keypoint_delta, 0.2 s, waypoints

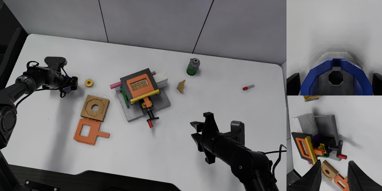R 160 654 159, -31 79 54, 11 59 -80, 31. L -332 841 400, 1 95 30, 100 0 -5, 89. Camera 870, 0 92 38, 100 0 0

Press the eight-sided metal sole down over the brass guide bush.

R500500500499497504500503496 L500502501505499499496499500
